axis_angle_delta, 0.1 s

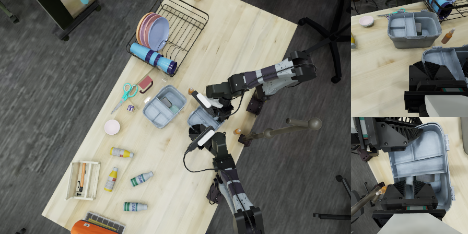R 159 -28 71, -7 51 -86, 85 -43 -32, 20. L 245 76 92, 80 -30 -52, -36 -93 -1, 4. Camera 239 257 1244, 9 -16 -98, -90 -45 -1

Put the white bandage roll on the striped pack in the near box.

right position: -0.1 0.2 0.1; rotation: 0.91 -0.41 0.06 0.8; gripper: 0.0
left position: 0.2 0.3 0.0; rotation: 0.75 -0.21 0.63 0.4; gripper: 0.0
